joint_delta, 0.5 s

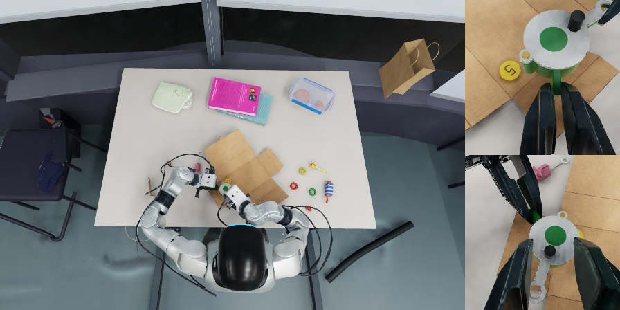R joints -44 -28 38 -40 90 60 -59, 240 41 114, 58 58 -57, 70 -71 -1, 29. L joints -53 64 -50 7 -33 6 -73, 264 93 74, -14 -71 -69, -99 17 2, 6. Camera 57 32 1079, 33 -1 -94, 2 -100 1

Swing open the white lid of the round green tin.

R533508528516395479571501 L500500500500500500500494
